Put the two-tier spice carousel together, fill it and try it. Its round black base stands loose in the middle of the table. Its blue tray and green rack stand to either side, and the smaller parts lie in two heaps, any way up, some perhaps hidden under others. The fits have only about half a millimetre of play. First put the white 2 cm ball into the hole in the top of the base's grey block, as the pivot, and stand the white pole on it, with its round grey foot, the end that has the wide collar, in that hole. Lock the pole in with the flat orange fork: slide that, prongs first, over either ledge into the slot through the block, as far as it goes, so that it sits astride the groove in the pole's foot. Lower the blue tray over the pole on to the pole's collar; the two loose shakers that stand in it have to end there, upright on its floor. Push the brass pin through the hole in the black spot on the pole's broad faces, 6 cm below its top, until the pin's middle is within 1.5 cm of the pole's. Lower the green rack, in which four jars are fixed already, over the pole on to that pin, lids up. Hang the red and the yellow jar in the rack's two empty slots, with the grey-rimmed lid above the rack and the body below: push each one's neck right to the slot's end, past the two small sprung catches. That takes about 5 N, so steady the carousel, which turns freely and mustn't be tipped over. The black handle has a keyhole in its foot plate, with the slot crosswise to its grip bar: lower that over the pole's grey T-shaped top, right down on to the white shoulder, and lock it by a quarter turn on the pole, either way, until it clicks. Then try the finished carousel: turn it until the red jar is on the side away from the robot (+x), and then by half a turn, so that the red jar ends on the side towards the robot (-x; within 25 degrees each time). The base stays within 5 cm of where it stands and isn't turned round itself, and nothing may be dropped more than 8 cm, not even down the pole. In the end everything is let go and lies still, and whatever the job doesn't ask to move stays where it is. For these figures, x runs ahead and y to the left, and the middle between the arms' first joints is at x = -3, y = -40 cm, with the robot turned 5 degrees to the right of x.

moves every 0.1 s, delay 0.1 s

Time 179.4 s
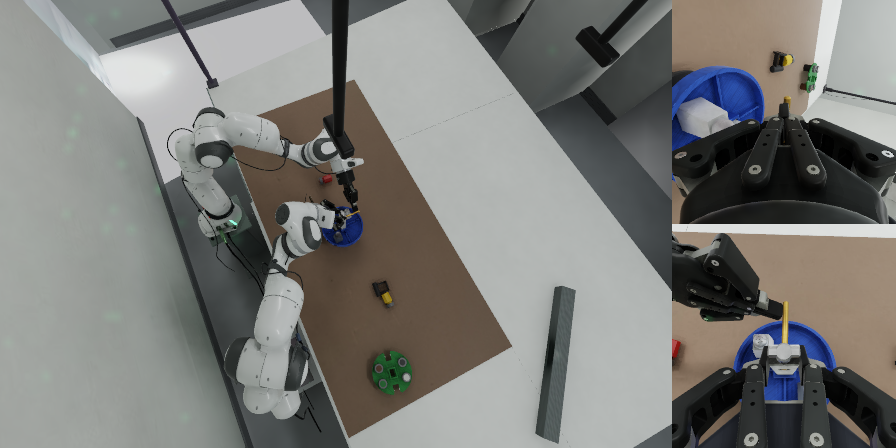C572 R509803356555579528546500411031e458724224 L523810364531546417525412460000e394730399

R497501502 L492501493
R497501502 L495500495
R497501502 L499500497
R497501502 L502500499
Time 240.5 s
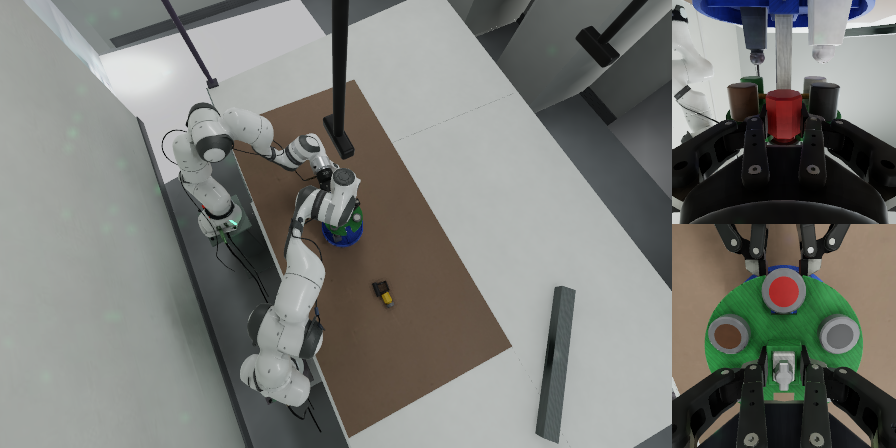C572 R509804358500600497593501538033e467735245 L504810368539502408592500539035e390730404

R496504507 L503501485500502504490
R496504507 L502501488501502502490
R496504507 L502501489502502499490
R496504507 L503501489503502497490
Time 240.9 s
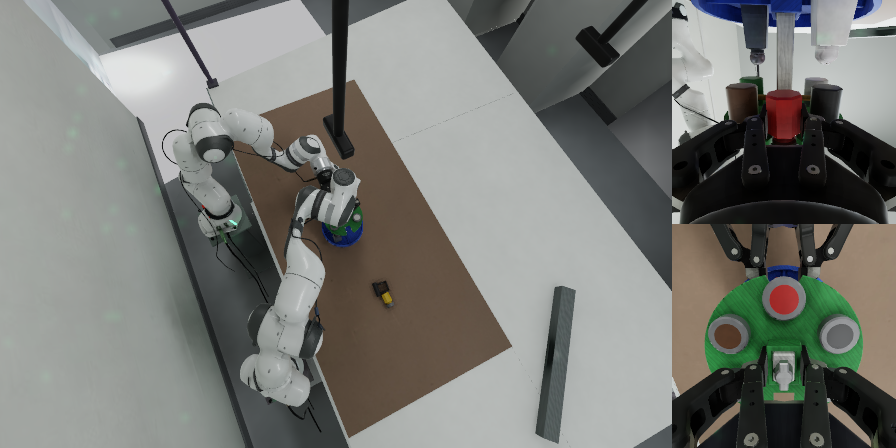C572 R509804358500600497593501538033e467735245 L505810367539502408592501539035e391730404

R496504507 L503501489504502495490
R497504507 L503501490502502496490
R497504506 L502501491501502498490
R498503504 L501501494500501499490
R500502502500500500490 L501501497
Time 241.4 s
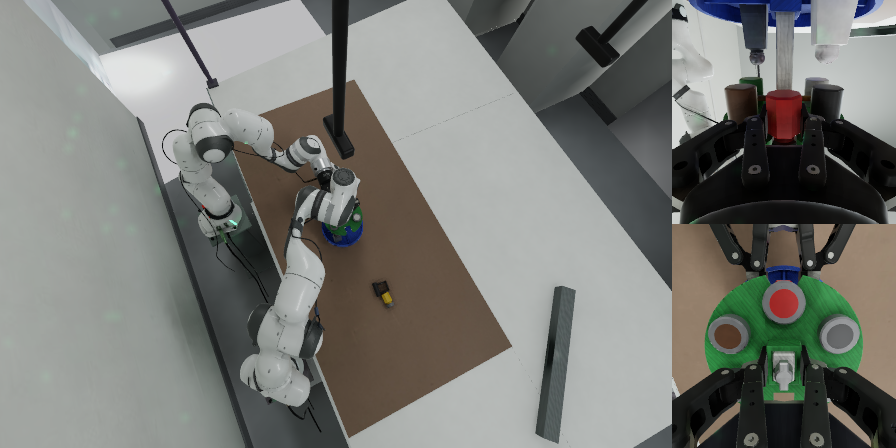C572 R509804358500600497593501538033e467735245 L505810366538502408592500538035e391730403

R500502502 L501501497
R500502502 L501501497
R500502502 L501501497
R500502502 L501501497
R500502502 L501501497
R500502502 L501501497
R500502502 L501501497
R500502502 L501501498
R500502502 L501501498
R499502502 L500501498
R499502502 L500501498
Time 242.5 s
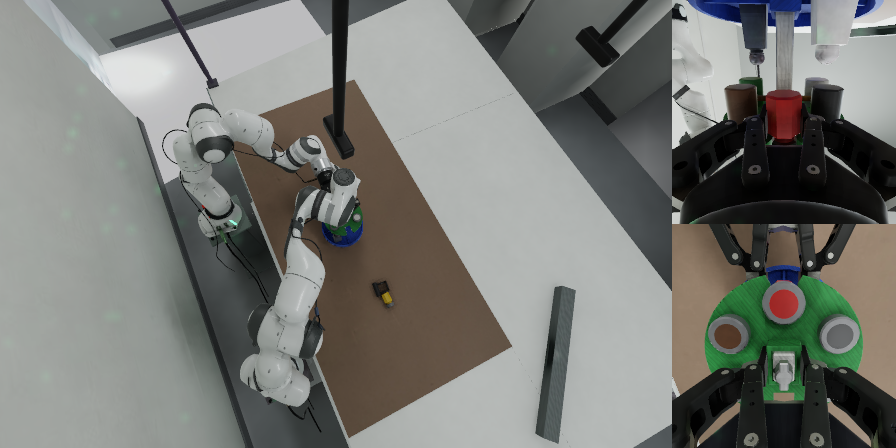C572 R509804358500600497593501538033e467735245 L505810366538502408592500538035e391730403

R499502502500500500514 L500501498
R499502502500500500514 L500501498
R499502502500500500514 L500501498
R499502503500500500511
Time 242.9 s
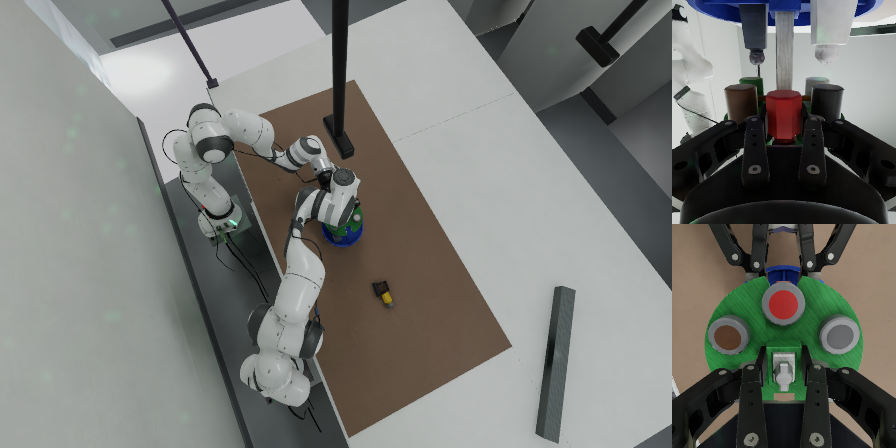C572 R509804358500600497593501538042e467735244 L505810365538502407593500538035e391730403

R500501502 L501502503
R500501502 L501502503
R500501502 L501502503
R500501502 L501502503
R500501502 L501502503
R500501502 L501502503
R500501502 L501502503
R500497502 L501502503
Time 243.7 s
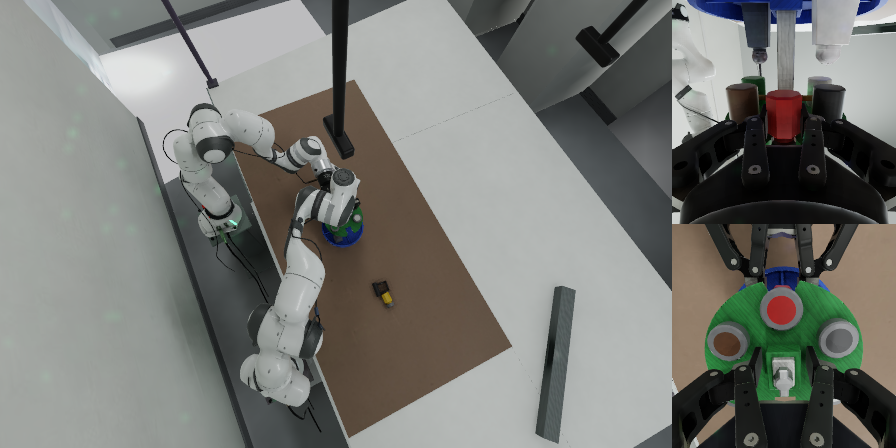C572 R509805358500600497593501538048e467735245 L505810364537502407593499537035e391730403

R500493502 L501502503
R500482501 L500502502
R500471501 L500502502
R504461494 L499502501
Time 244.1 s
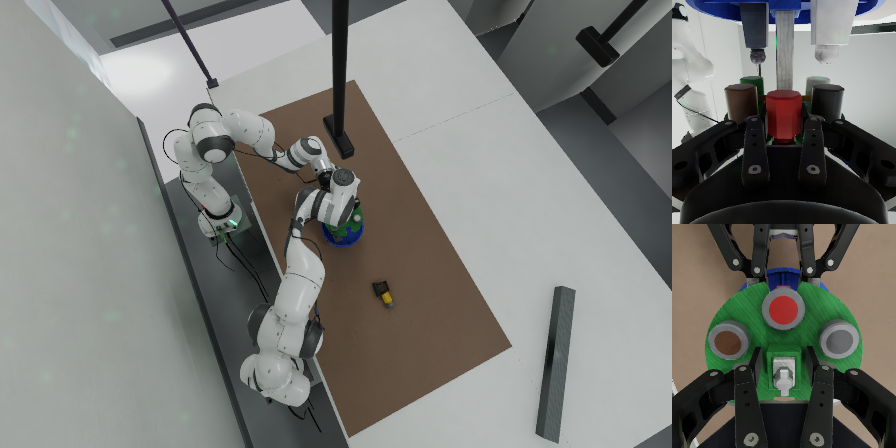C572 R508804358500600498593501538048e467735245 L505810365538501407593500538035e392731404

R509455486 L499501500
R518462474
R525470462
R527477457499498501500
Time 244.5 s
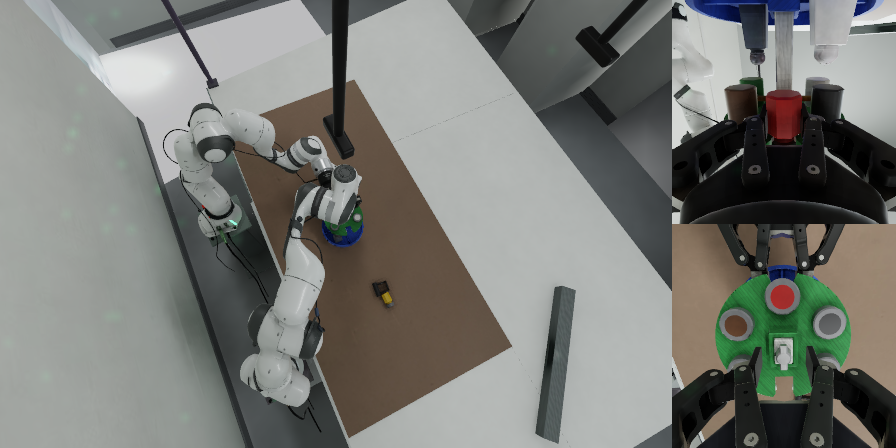C572 R510796356500600498593501537048e467735244 L505810365538501407593500538035e392731404

R527482450499497501500
R525486446499496501500
R523488444500496502500
R515488454500496502500
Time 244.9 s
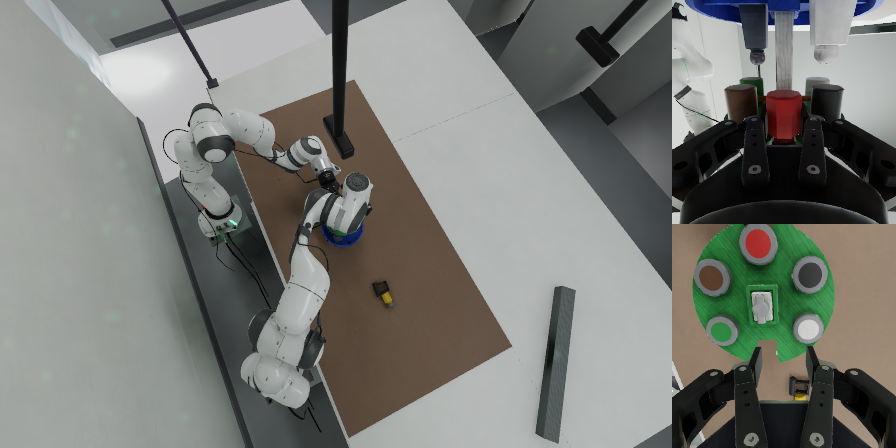C572 R521794345500600496593502536048e468732238 L505810365538501407593500538035e392731404

R515489455501497502500
R516489455502496502500
R519490452502496502500
R515490459503496502500
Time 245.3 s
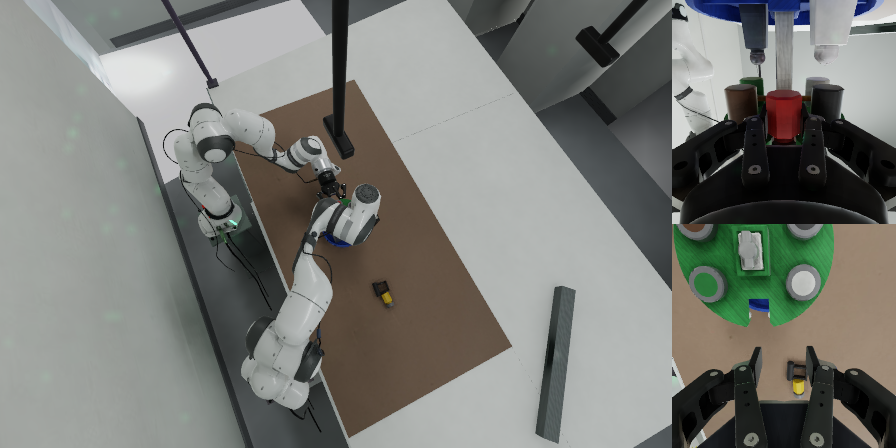C572 R527794334500600494593502537048e468729232 L505810365538501407593500538035e392731404

R515490458503497502513
R516490456503497502513
R518490452503497502512
R514489460503497502500
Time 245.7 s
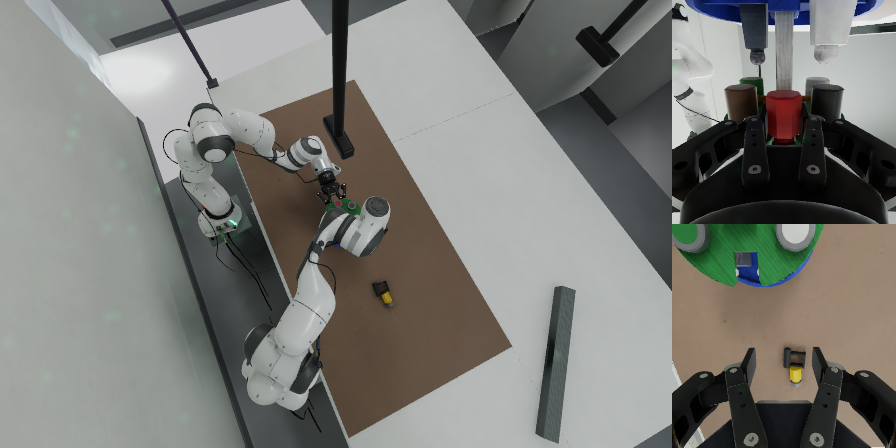C572 R534794324499600494593503538061e467727227 L505810365538501407593499538035e392731404

R514489459503496502500
R515490458503496502500
R518490454503496502500
R514490461503497501500
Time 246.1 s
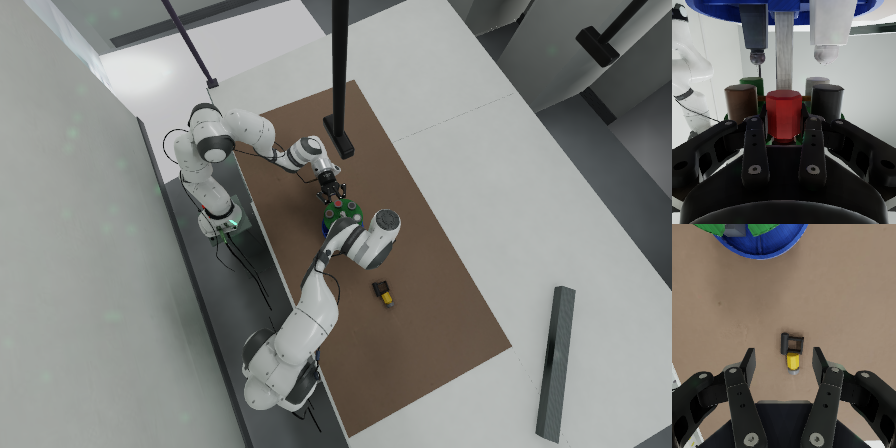C572 R541794314499600494592504539060e466725222 L505810365538501407593499538035e392731404

R514495461503497501500
R513501461503496501500
R514504460503496501500
R513513461503496501500
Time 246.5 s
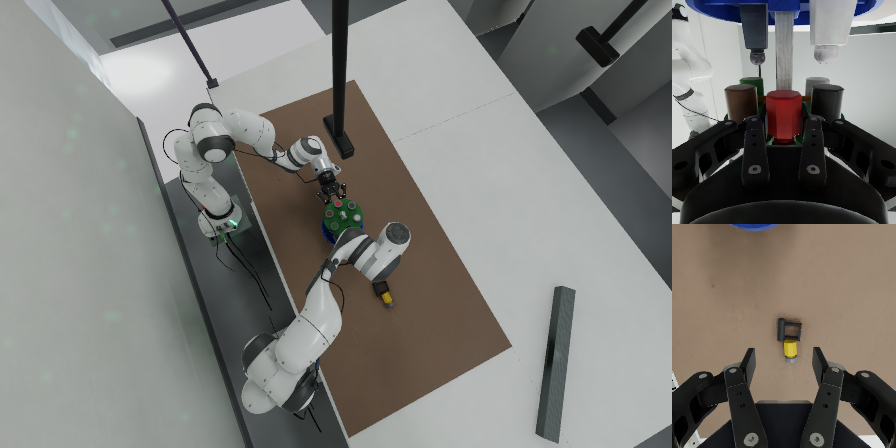C572 R547796305498600494592504539060e466724219 L505810365538501407593499538035e392731404

R512521464503496501500
R509525467503496501500
R506530470503496502500
R505532473503496501500
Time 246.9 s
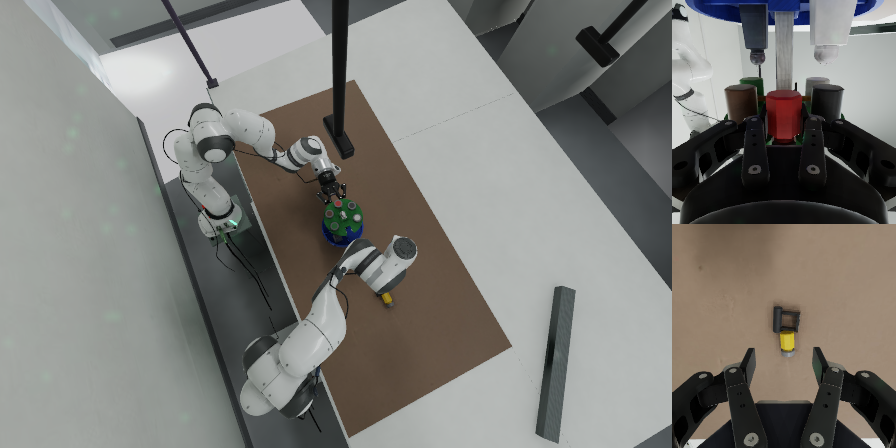C572 R552806297498600494591505540060e466724217 L505810365538501407593499538035e392731404

R504533474503496501500
R502522480503497501500
R503522480503497501500
R505524481503497501500
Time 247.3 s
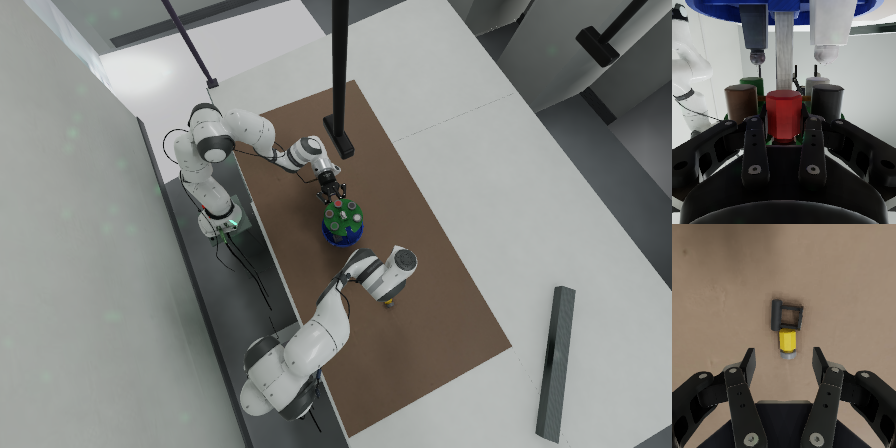C572 R554817292497600493591505541060e467724216 L505810365538501407593499538035e392731404

R508530480503496501500
R507524483503496501500
R508527483503497502500
R510529484502497502500
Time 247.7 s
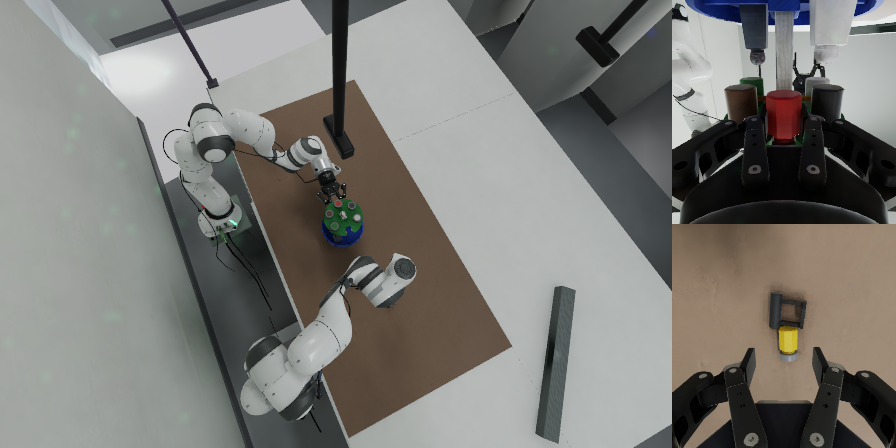C572 R555828287498600494590505542060e468724217 L505810365538501407593499538035e392731404

R511532484502497502500
R510527486502497502500
R510524488503497501500
R509519490503497501500
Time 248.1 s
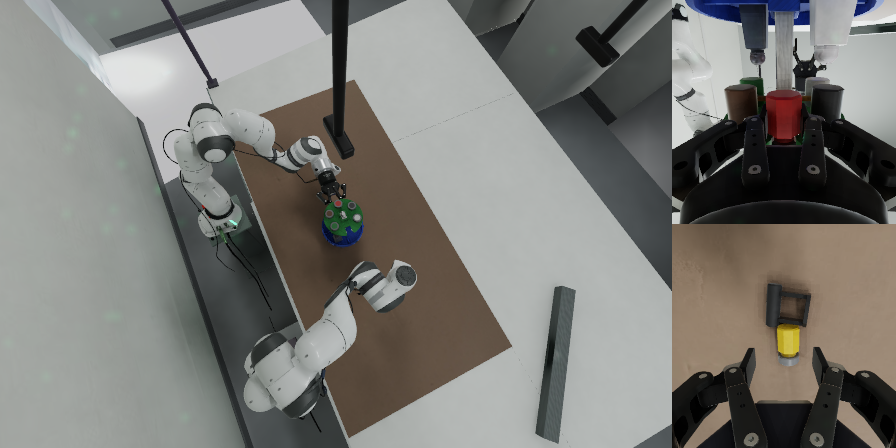C572 R558838283497600493590506543060e471725218 L505810365538501407593499538035e392731404

R508515491503497501500
R507511491503497501500
R506508493503497501500
R506506494503498501500
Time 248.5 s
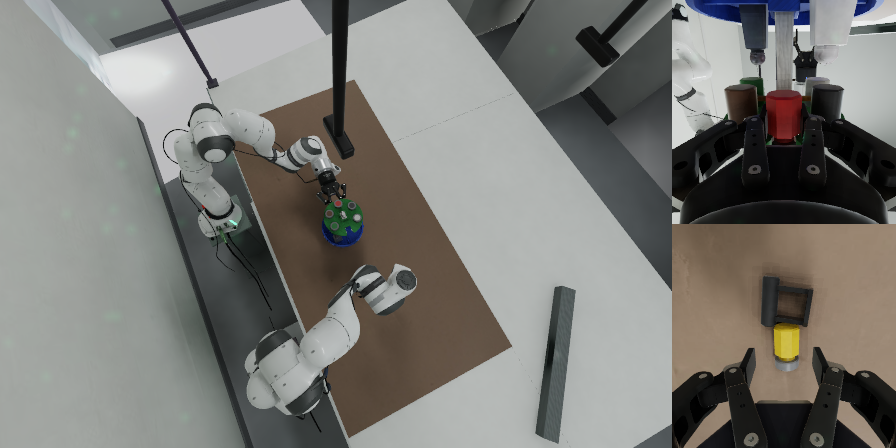C572 R559844281497600493590506544060e473726220 L505810365538501407593499538035e392731404

R505502495503498501500
R505502495503498501500
R506502495502498501500
R506503495502497501500
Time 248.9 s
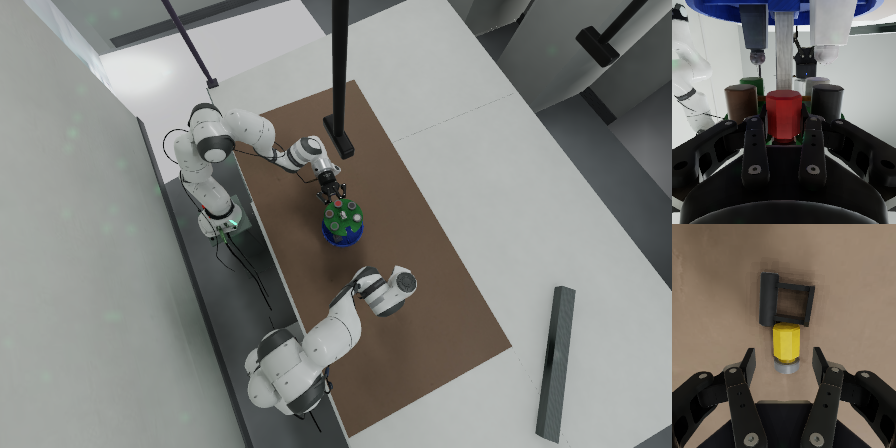C572 R559847280497600494590506543060e474727221 L505810365538501407593499538035e392731404

R506503495502497501500
R506501496503497501500
R505498496503498501500
R505496497503498501500
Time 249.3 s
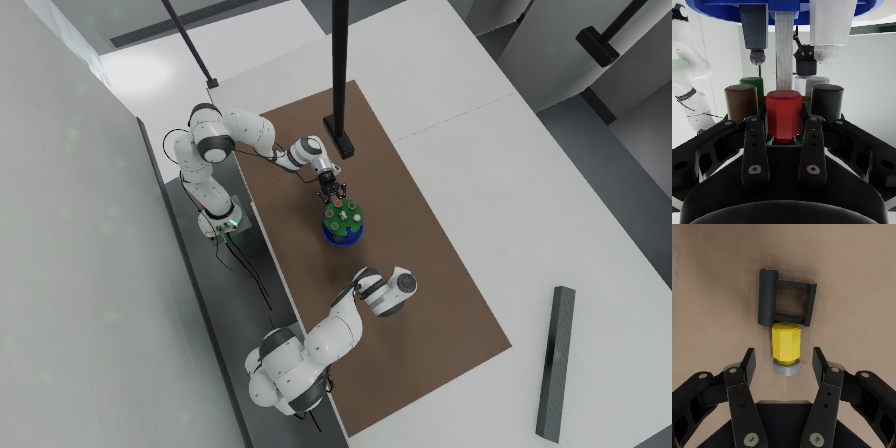C572 R560849280496600493590506544060e474727221 L505810365538501407593499538035e392731404

R504495497503498501500
R504494498503498501500
R504494498503498501500
R504495498
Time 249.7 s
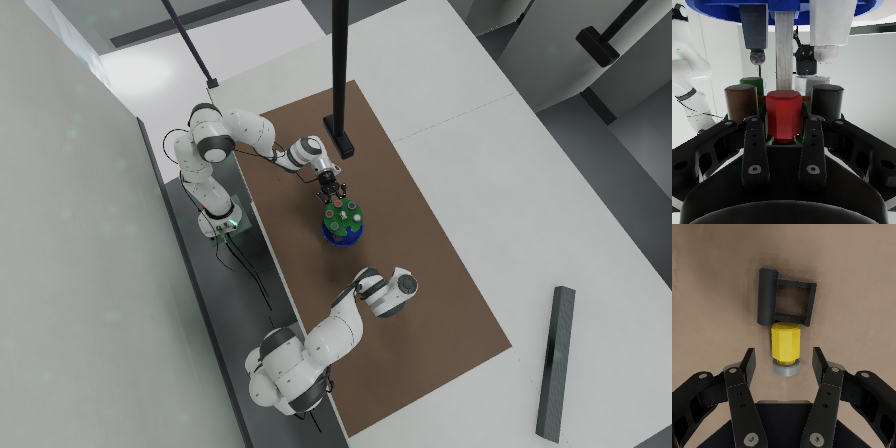C572 R560849280496600494590506544060e475727221 L505810365538501407593499538035e392731404

R503495499
R501495500
R500495501
R499496501
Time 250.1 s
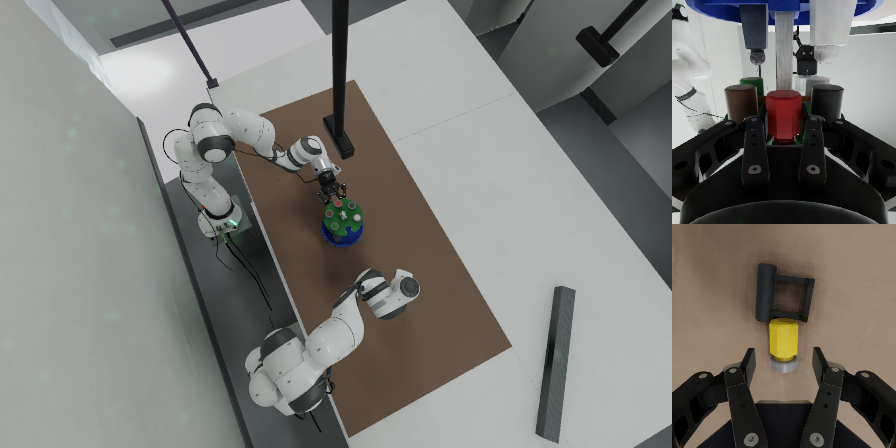C572 R561848279495600496589506545060e475727221 L505810365538501407593499538035e392731404

R499496501
R498497500
R497498500
R497499499
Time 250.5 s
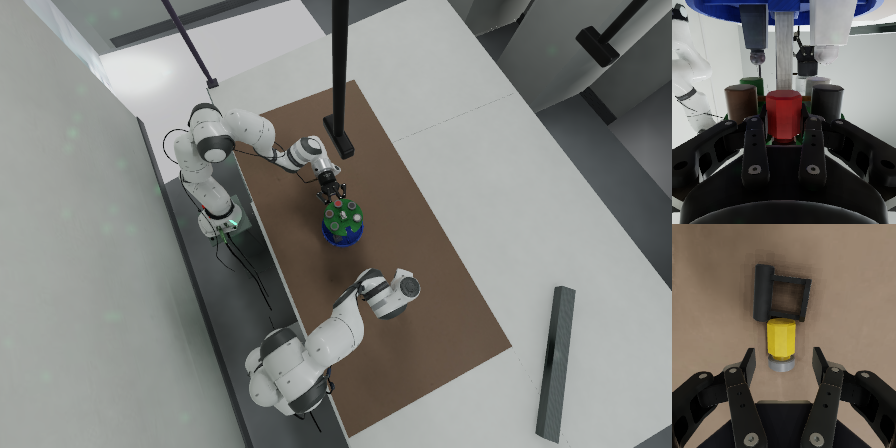C572 R562848279496600496589505545060e475727221 L505810365538501407593499538035e392731404

R497499499
R497500499
R497500500
R498500500
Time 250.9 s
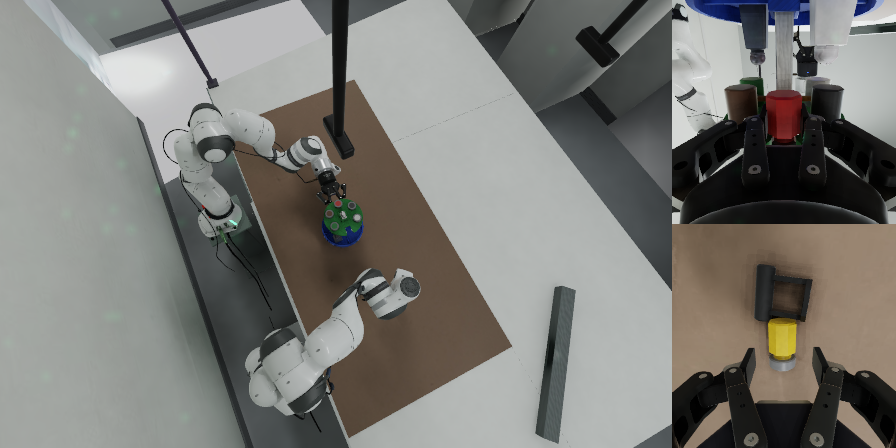C572 R561847279495600496589506545060e475727221 L505810365538501407593499538035e392731404

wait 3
R499505500500500499500
R499510500
R499519499499501498500
R501525499
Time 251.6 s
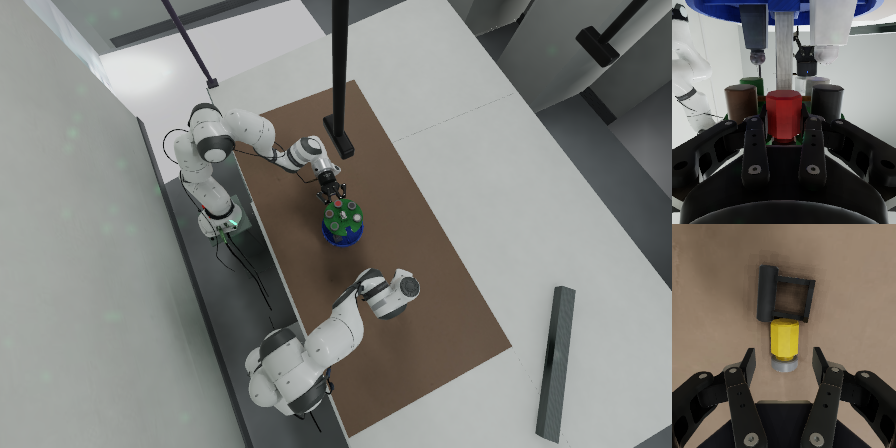C572 R560848279495600496589506546060e475727221 L505810365538501407593499538035e392731404

R502528500500501497500
R504525501499501497500
R506524502
R507522503
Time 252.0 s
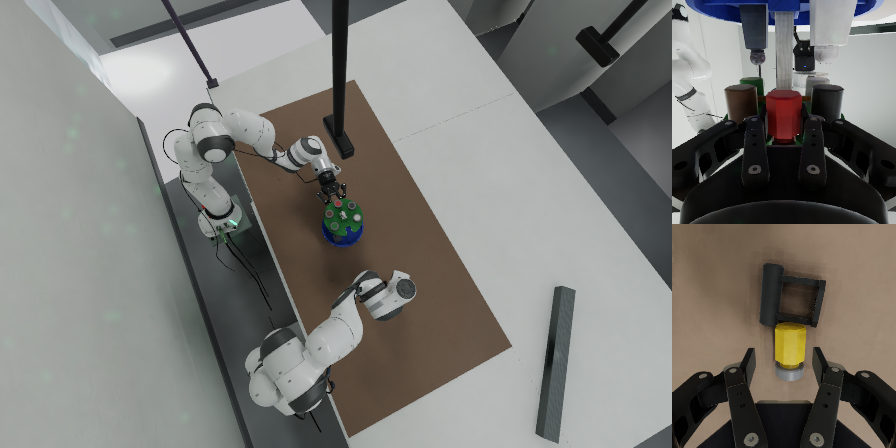C572 R559853278496600496589506546060e475727221 L505810365538501407593499538035e392731404

R508521503
R507521503
R507521502
R507518502
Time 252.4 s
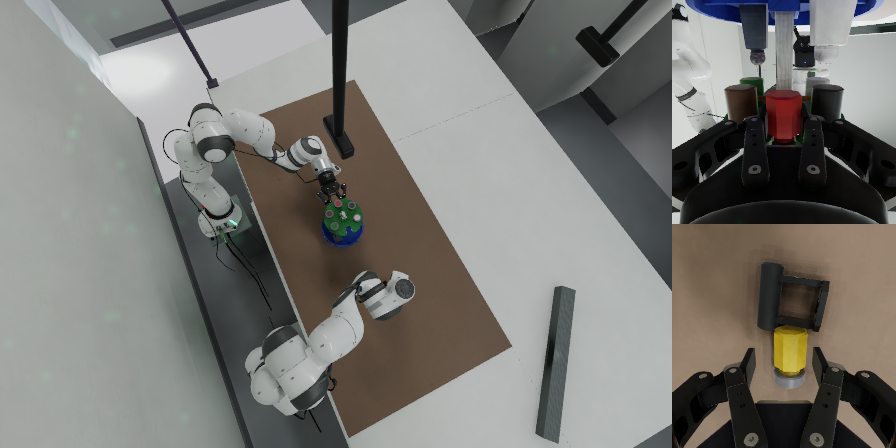C572 R559856278496600496589506546060e476728223 L505810365538501407593499538035e392731404

R507518503
R507517503
R507515503
R506514503
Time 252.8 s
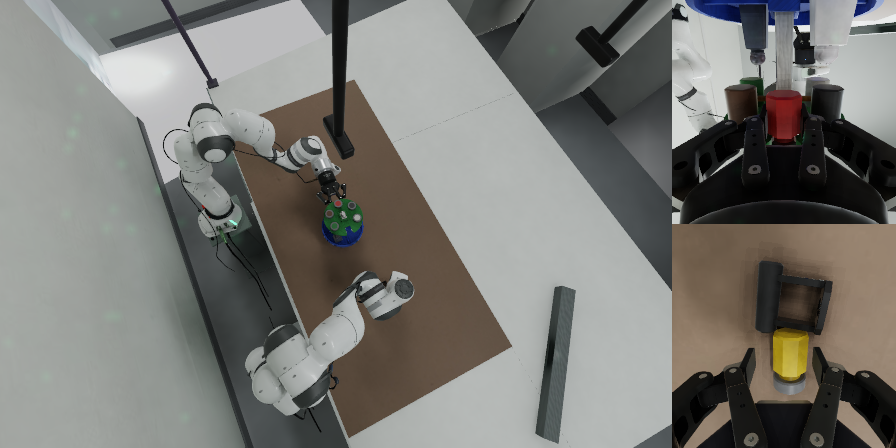C572 R559858278496600495589506546060e477728223 L505810365538501407593499538035e392731404

R506512503
R506511503
R507511503
R507511503
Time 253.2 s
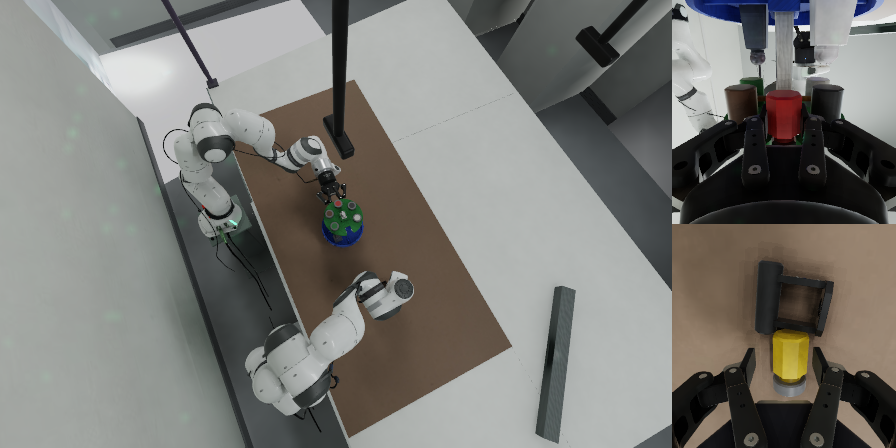C572 R559859278497600495589505546060e478729224 L505810365538501407593499538035e392731404

R506510502500502499460
R504507501500502499460
R503503501500501500460
R502500501500501500460
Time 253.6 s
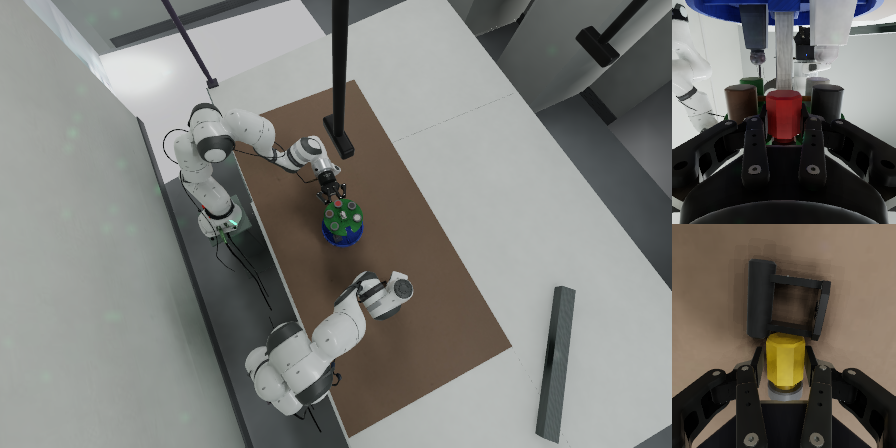C572 R560862278498600495589504545035e479729225 L505810365538501407593499538035e392731404

R502498501500500500465
R502498501500500500465
R502498501500500500465
R502498501
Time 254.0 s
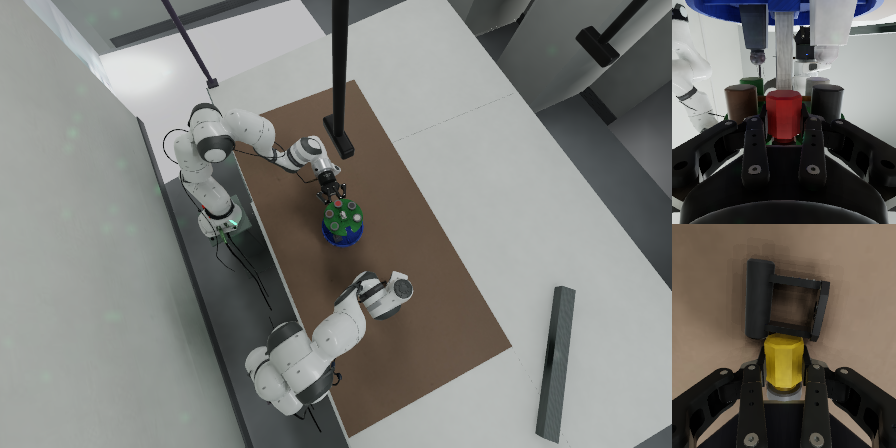C572 R560862279498600495589504545035e479730225 L505810365538501407593499538035e392731404

R502498500
hold
hold
hold
hold
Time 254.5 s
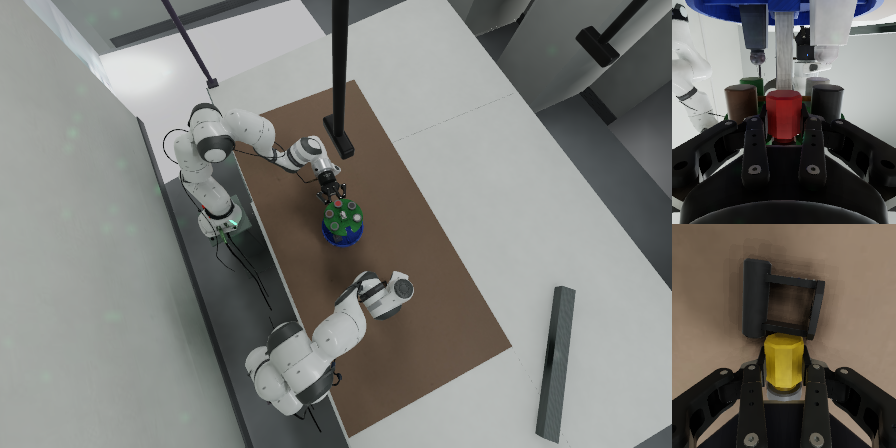C572 R561861279498600496589504545035e479730225 L505810365538502407593499538035e392731404

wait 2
R499496500
R499493500
R499483500
R499474499
R497465500499502501490
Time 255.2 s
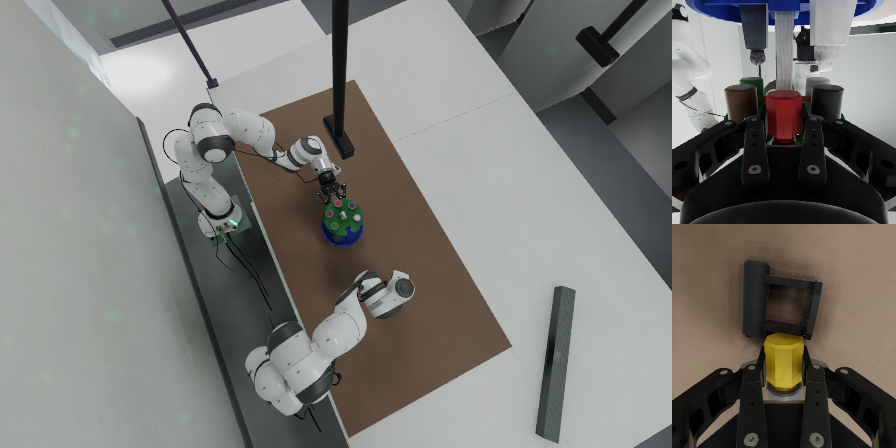C572 R562859279497600495589505545035e479729225 L505810365538502407593499538035e392731404

R494457500499503502490
R490458502497507505490
R487462504495510508490
R485471508493514511490
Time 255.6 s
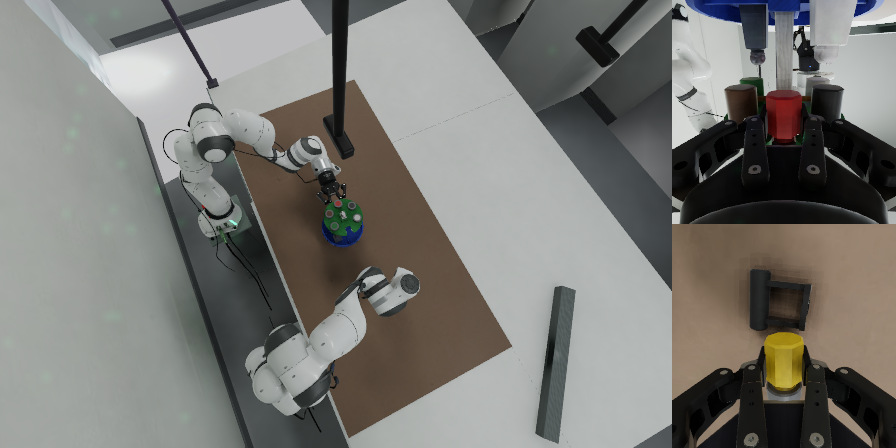C572 R561851280492599493591510541035e477729224 L505810365538502407593499538035e392731404

R485478513491516513490
R486485517491518514490
R489490520490519515490
R490493521490519516490
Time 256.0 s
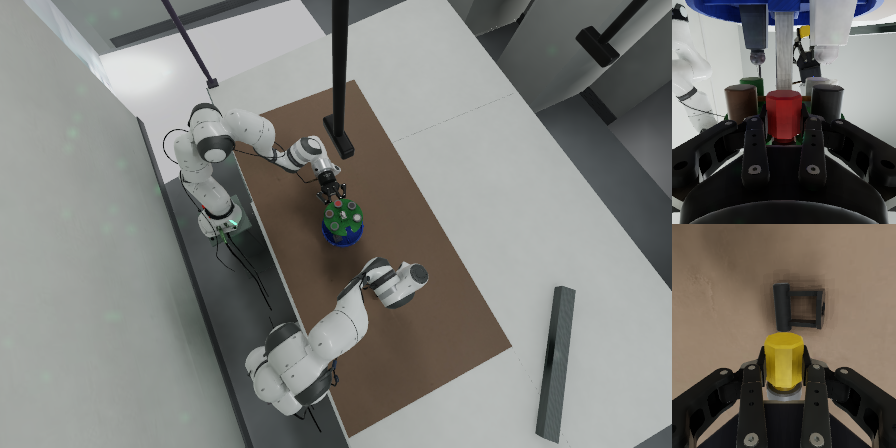C572 R554842283475596487594527521035e479730226 L505810365538502407593499538035e392731404

R491494521489519516490
R492493522489520516490
R492492522489520515490
R493490521490520515490
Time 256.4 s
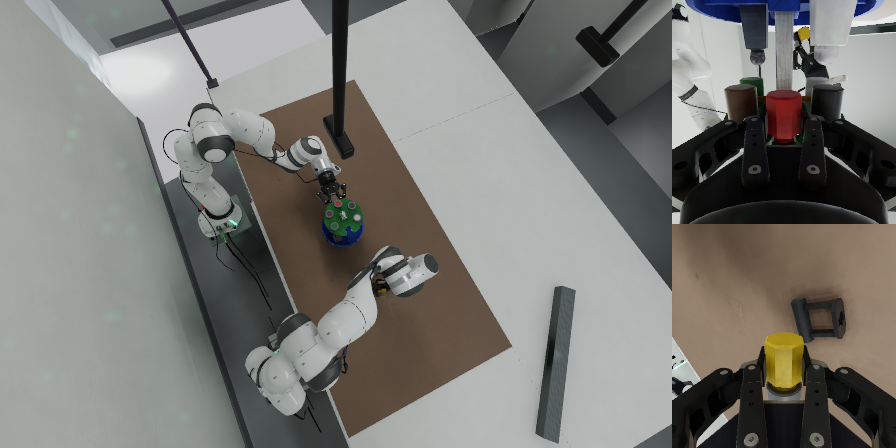C572 R549840289456588483590544499035e486736233 L505810365538502407593499538035e392731404

R494489519490520515490
R494488518490520516490
R494488518489520516490
R498492514492514511490
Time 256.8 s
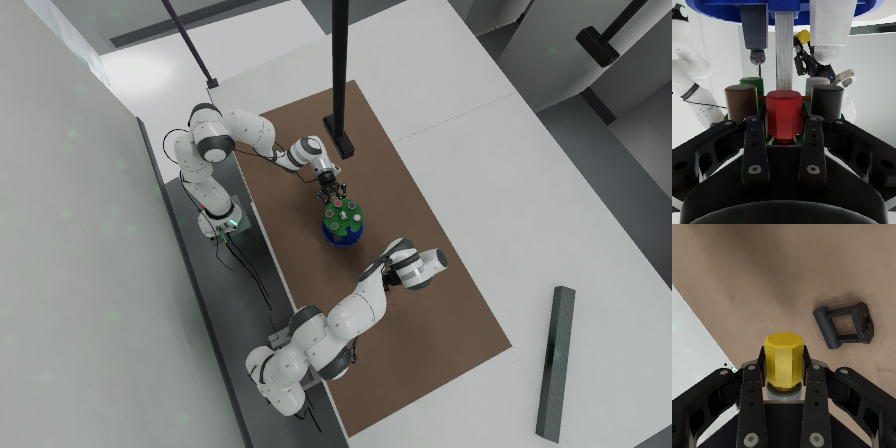C572 R545836293439578485579557476035e493743238 L505810365538502407593499538035e392731404

R498494514493513510490
R496494513493512509490
R495492513493513509490
R497493510495509506490
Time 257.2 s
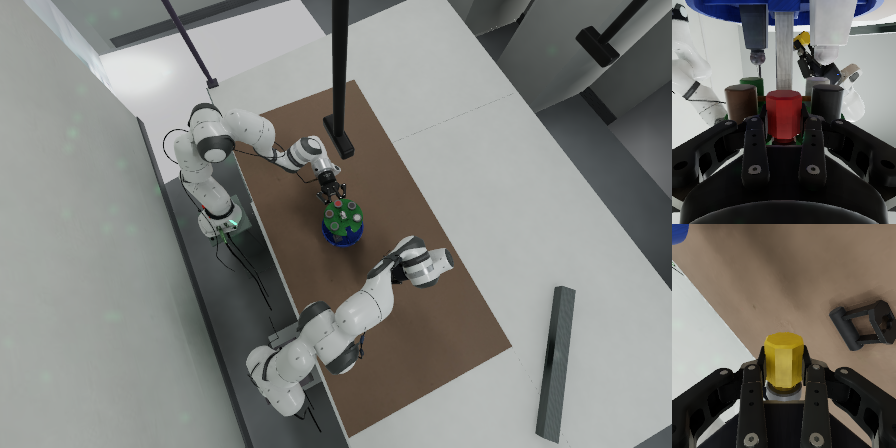C572 R544835296431571487570562464035e498748241 L505810365538502407593499538035e392731404

R498494509496508505490
R497494509496508506490
R496493509495509506490
R496494509495510507490
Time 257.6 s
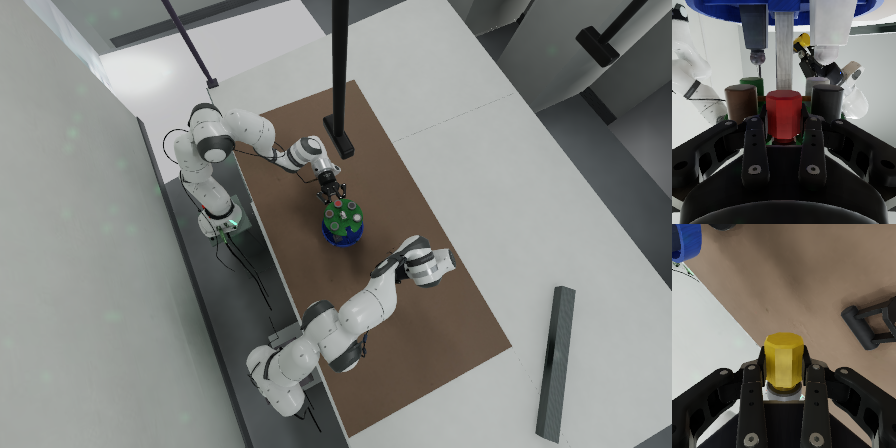C572 R542833298426566489563564456035e500751242 L505810365538502407593499538035e392731404

R497495509495509506490
R498496507496507505490
R500498505498504503490
R500498504499503501490
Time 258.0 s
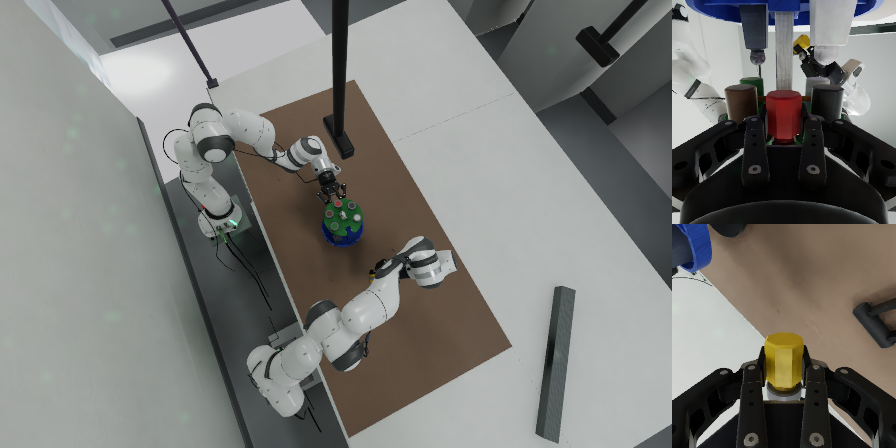C572 R541832300421561492556566450035e502754242 L505810365538502407593499538035e392731404

R500498504
R500497504
R500498504
R500498502
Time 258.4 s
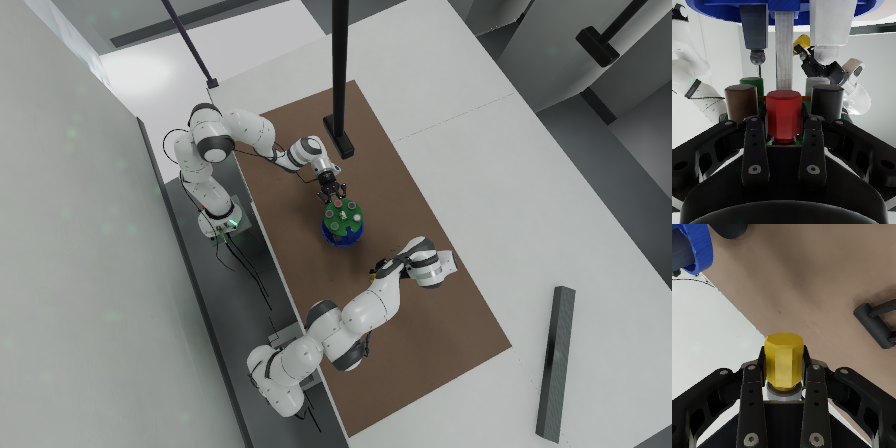C572 R541832301421561493555566449035e502754242 L505810365538502407593499538035e392731404

hold
hold
hold
R496496505496505505490
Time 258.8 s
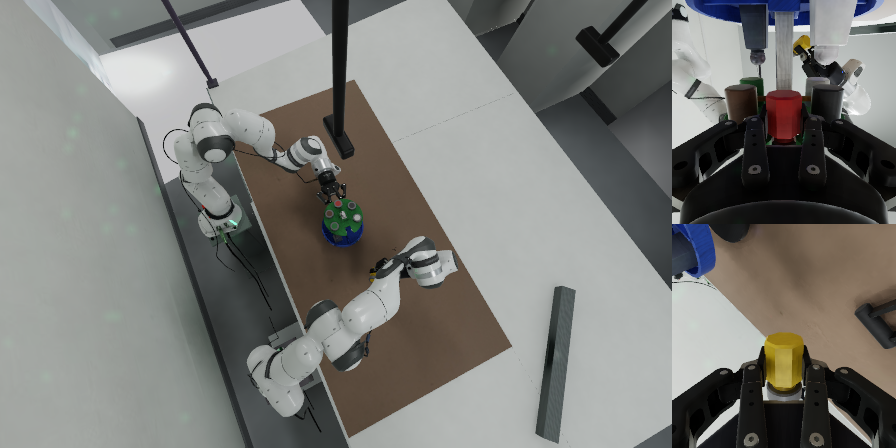C572 R541831301421561494555566448035e503754242 L505810365538502407593499538035e392731404

R492492510493511510490
R490491514491516514490
R491492516491518515490
R491493516490518515490
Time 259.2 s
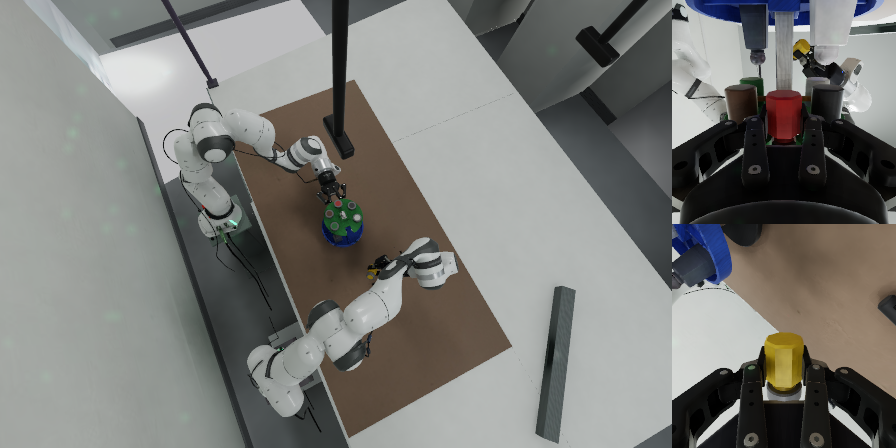C572 R537828305414551501538567436035e504756242 L505810365538502407593499537035e392731404

R490492516490518516490
R489491516490518516490
R487490516489518516490
R485491515489518516490
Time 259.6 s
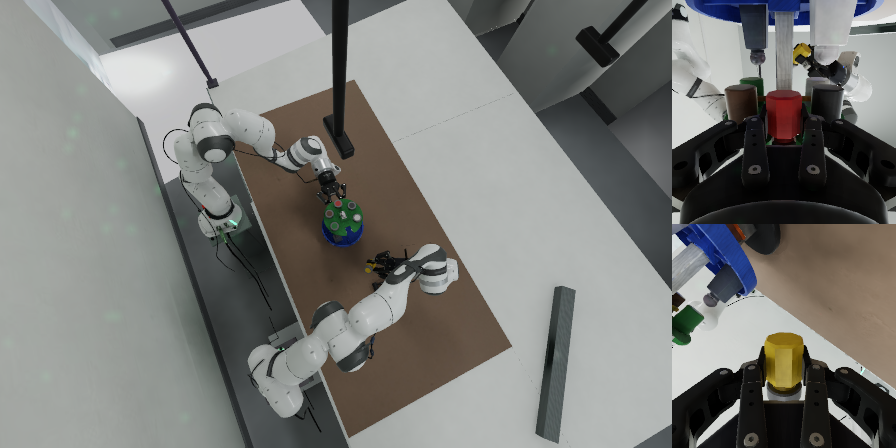C572 R535824310408537514514563424035e507758241 L505810365538502407593499537035e392731404

R483491515489519516490
R482490514490519516490
R481489514490520516490
R481488514489521515490
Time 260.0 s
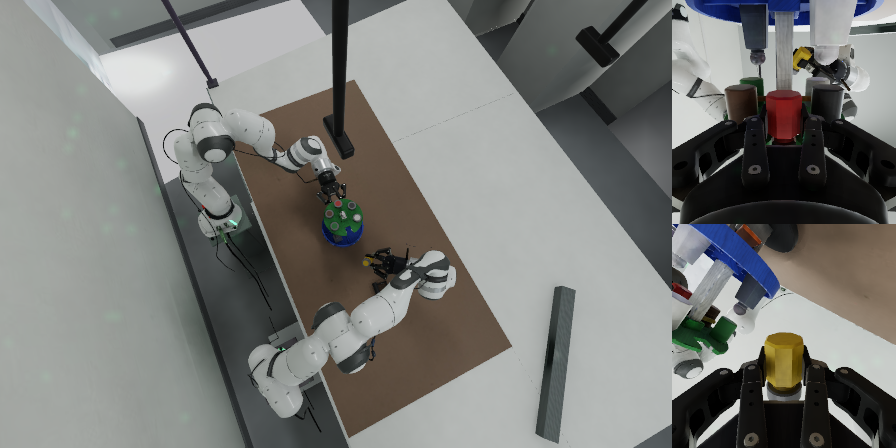C572 R532822316407522528489555417035e507757240 L505810365538502407593499537035e392731404

R479487514489522515490
R478486513488522514490
R477487513488522514490
R476487512488522514490
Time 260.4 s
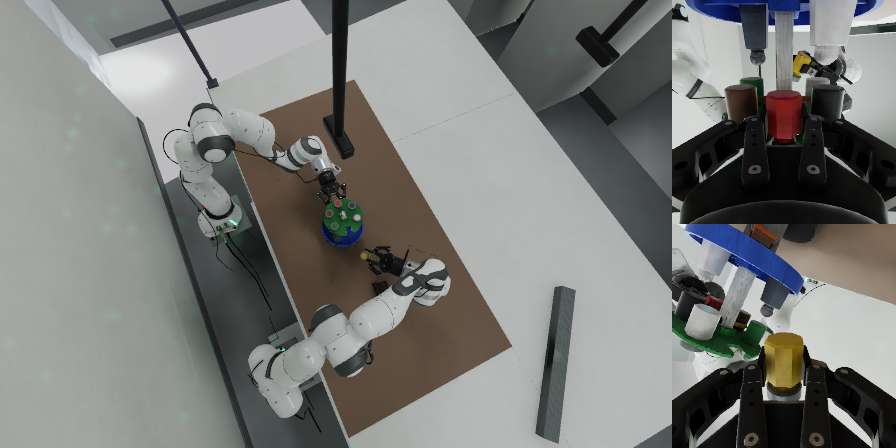C572 R529818322411511544464542416035e504752238 L505810365538502407593499537035e392731404

R475488513488522515490
R475489512488522515490
R474491512487521515490
R477495507490516509490
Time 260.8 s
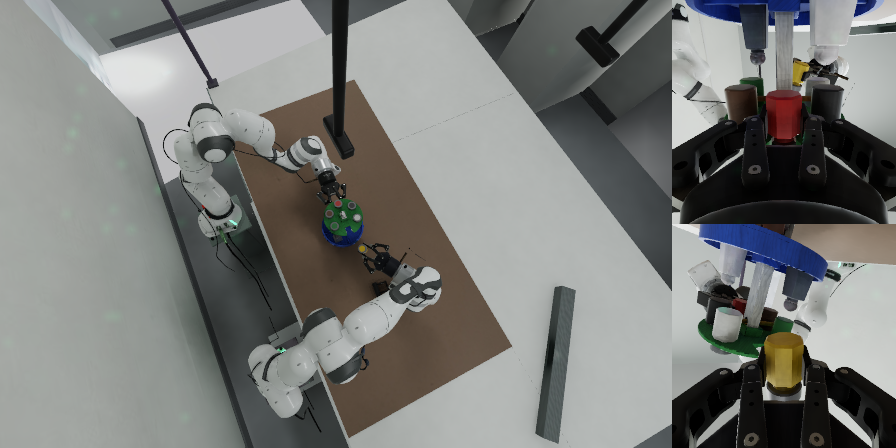C572 R526814326419503558444527421035e499746235 L505810365538502407593499537035e392731404

R477496506491515508490
R480495505491514507490
R481496505491514507490
R483498502493511505490
